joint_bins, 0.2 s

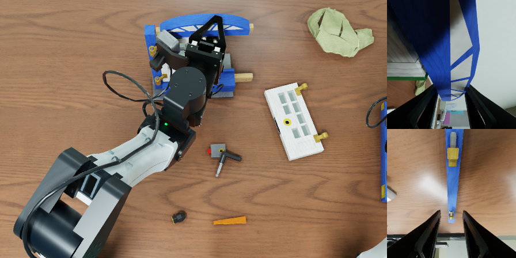R joints -26 117 84 -67 3 -18, 295 -411 66, -17 3 -98, -15 -99 0, 38. L joints -35 107 56 51 -16 -90, 472 -6 253, 95 -30 1, -1 0 100, 43. Camera 34 36 901, 34 0 -94, 0 -100 0

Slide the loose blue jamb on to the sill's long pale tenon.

128 128 128 128 128 128 105 129 127 127 128 129 128 0
